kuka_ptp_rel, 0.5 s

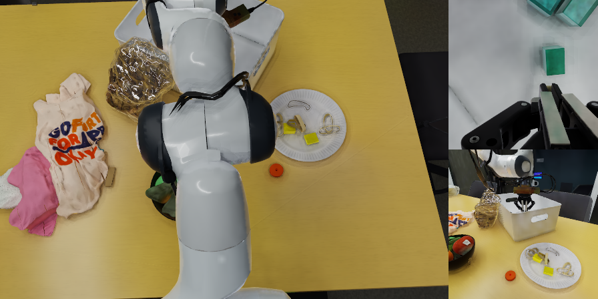R joints -3 42 -1 -75 1 116 -31, 734 -51 68, -3 0 -100, -44 90 1, 9. Camera -2 -5 1014, 40 -5 -92, -14 -99 0

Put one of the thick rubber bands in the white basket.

PTP_REL {A1 -0.03, A2 0.77, A3 0.06, A4 -0.30, A5 -0.02, A6 1.03, A7 -0.01}
GRIP(0.0)
